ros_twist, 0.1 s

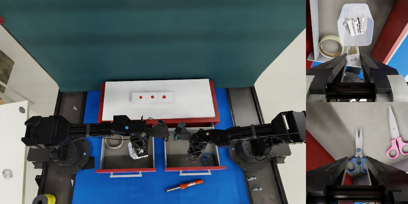R -1 -178 90, -4 -5 -100, 86 -51 -1, 27. L 11 105 187, -5 18 -98, -97 -24 1, 19. Camera -158 30 1012, 41 0 -91, -2 -100 0

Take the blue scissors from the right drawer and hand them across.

right_twist: {linear: {x: -0.002, y: -0.009, z: -0.031}, angular: {x: -0.04, y: 0.01, z: 0.01}}
right_gripper: {position: 0.027}
left_twist: {linear: {x: 0.004, y: 0.006, z: -0.025}, angular: {x: 0.04, y: 0.00, z: 0.00}}
left_gripper: {position: 0.005}
